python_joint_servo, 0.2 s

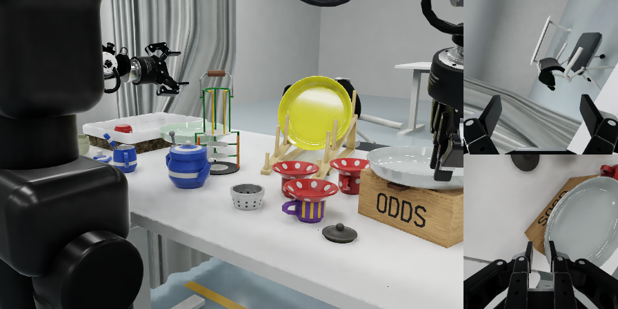R joints 28 -60 36 58 -26 39 -25, 328 -475 125, 32 18 -93, 80 47 37, 24. L joints -34 22 -41 -41 10 -12 -35, 591 327 209, 99 -11 -2, -5 -38 -92, 87. Camera -315 -654 304, 73 64 -26, 66 -75 0
right.servo_j([0.485, -1.047, 0.631, 1.006, -0.454, 0.686, -0.445])
right.gripper.move(0.024)
left.servo_j([-0.596, 0.388, -0.711, -0.721, 0.178, -0.216, -0.605])
left.gripper.move(0.087)

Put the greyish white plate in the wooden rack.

right.servo_j([0.511, -0.966, 0.620, 0.925, -0.497, 0.688, -0.425])
right.gripper.move(0.020)
